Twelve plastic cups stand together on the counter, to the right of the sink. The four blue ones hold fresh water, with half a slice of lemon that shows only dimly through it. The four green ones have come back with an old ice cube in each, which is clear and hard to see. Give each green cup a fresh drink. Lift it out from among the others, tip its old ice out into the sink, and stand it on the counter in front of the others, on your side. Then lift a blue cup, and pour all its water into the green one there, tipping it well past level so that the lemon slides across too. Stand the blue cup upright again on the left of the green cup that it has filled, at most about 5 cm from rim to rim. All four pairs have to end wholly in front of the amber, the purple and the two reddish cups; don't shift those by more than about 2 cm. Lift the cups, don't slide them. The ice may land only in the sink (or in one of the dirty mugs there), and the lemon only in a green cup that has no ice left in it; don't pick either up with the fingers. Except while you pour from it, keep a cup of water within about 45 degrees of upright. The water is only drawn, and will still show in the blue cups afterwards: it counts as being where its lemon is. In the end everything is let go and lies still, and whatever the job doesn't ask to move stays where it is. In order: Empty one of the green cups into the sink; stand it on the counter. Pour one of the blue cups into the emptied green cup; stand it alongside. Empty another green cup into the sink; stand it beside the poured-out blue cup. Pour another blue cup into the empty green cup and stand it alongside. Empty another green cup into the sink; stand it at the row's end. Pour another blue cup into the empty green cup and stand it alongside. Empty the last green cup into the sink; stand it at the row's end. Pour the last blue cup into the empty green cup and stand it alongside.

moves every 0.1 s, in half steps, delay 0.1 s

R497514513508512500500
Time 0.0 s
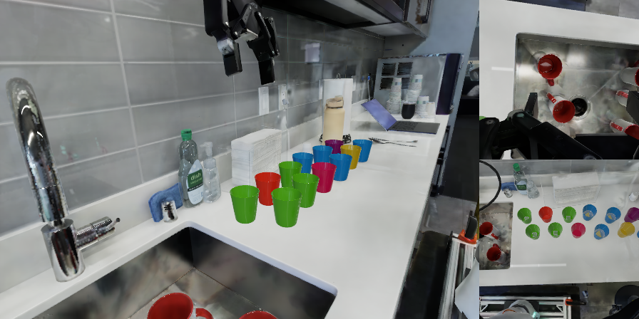C518 R500505348511596473446483418088e601425317

R494530526518524499500
R491552548531542498500
R491568562541554498500
R492580574549566498500
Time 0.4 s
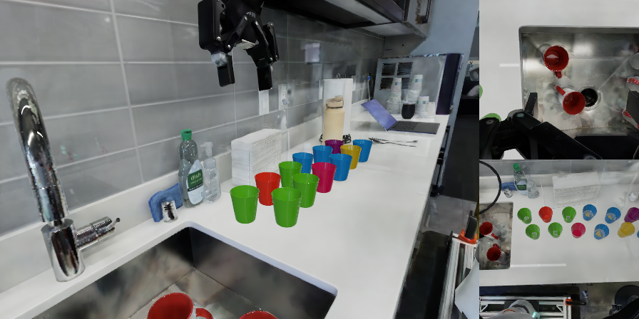C518 R497509352508598480436489424088e601425316

R493586580555572498500
R496588583558576500500
R497588585560578499500
R495588588558578500500
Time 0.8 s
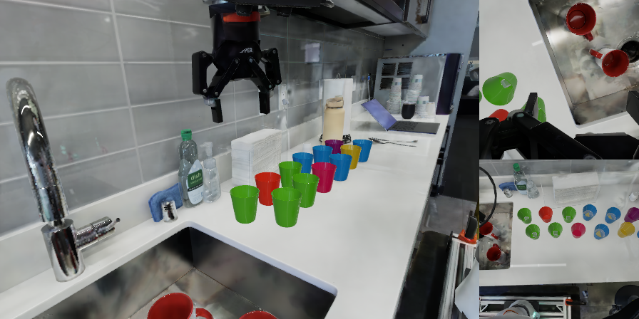C518 R495522363506600504413507451088e598425313

R492588589558578500500
R488590590556578500500
R483590589556578500500
R478592586552576503500
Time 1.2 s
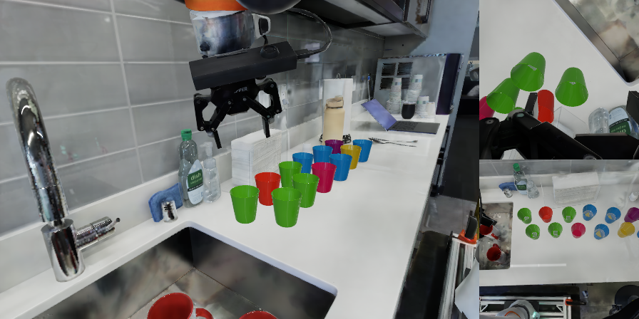C518 R496533374513595528402517487088e590425313

R472592585550574504500
R464592587547570505500
R465592589544570503500
R464592585540564502500
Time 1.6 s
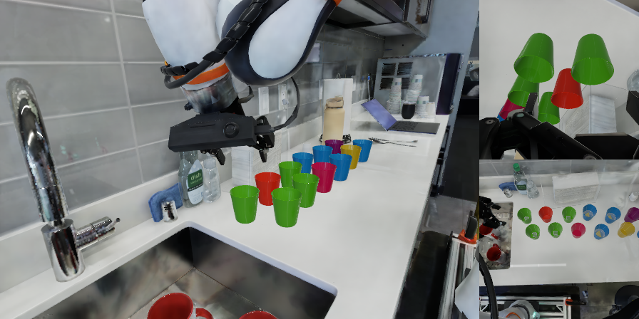C518 R496548388528583549406512532088e574427329

R463590584535558501500
R467580572529548499500
R471568563526540497500
R475542541518528498500
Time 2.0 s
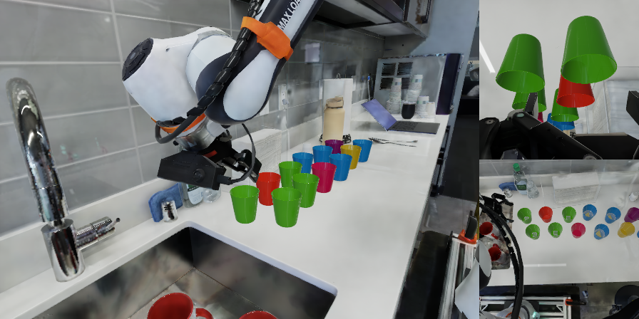C518 R493561399541575552419504558088e559435349

R480520526512516499500
R485500514508508498500
R490488511508504498500
R494484510508502498500
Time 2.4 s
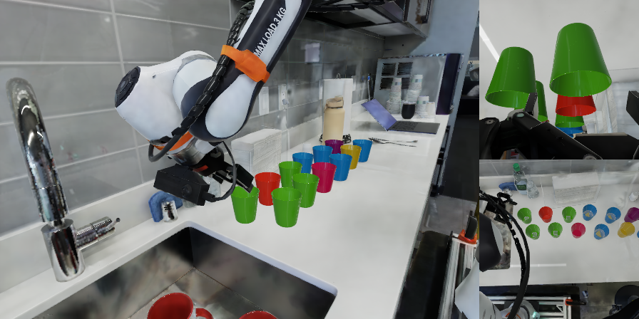C518 R491567402545573551424501565088e552441355

R496486509507502496500
R498490507505500497500
R497496505
hold
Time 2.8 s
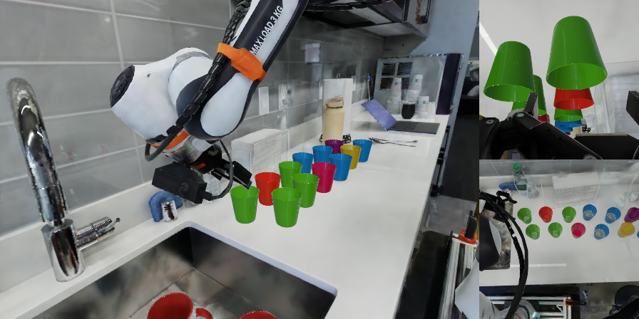C518 R490564403546571553424500565088e552441355

R500504502
R500504502
hold
hold
